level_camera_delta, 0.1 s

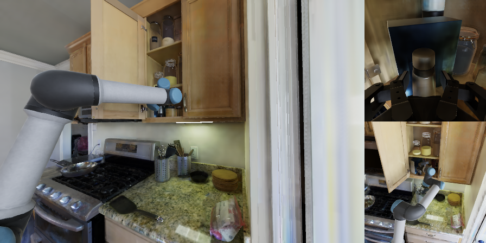R -171 -132 965, -23 32 92, 97 0 25, 52. Camera 476, 0 0 100, 100 2 0

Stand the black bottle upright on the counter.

R499500502500500500460
